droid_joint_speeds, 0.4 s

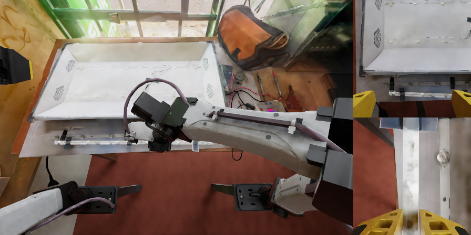R joints 59 108 73 -37 -12 -27, 178 70 56, -4 37 -93, 100 -3 -5, 14. L joints 14 76 98 -85 7 12, 268 346 315, 47 0 -88, 0 -100 0, 73. Camera 56 -3 563, 39 -1 -92, -1 -100 0

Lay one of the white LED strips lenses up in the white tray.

[-0.11, -0.28, 0.06, 0.06, -0.06, 0.59, 1.00, 0.02, 0.47, 0.46, -0.09, 0.78, -0.23, 0.48]
